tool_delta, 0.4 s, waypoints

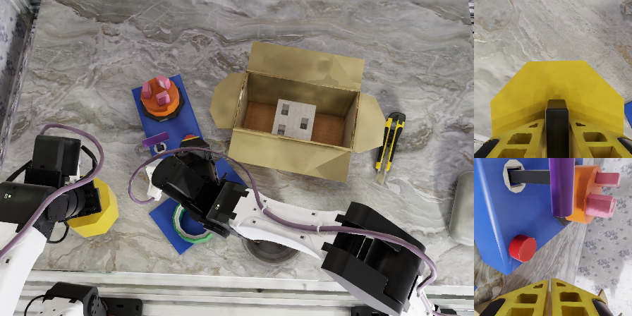R -108 822 332, -21 53 82, -13 -85 51, 0. L -314 796 220, -14 94 31, 97 7 23, 14. Camera 935, -2 94 35, 100 2 0

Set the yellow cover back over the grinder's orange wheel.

R500500500500500500500 L634588447495507549486
